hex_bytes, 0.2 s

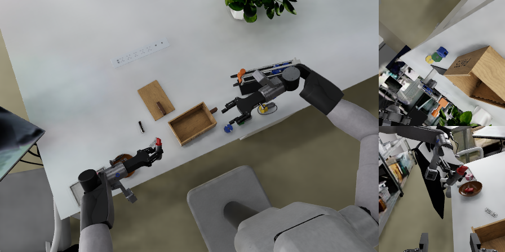R 147 860 230, -85 18 -49, -41 36 84, 48. L -119 924 109, 81 31 50, -57 64 51, 26. Camera 1120, 0 98 22, 100 0 0

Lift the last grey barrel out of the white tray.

80080080080080080049777875392A8D574C887D64
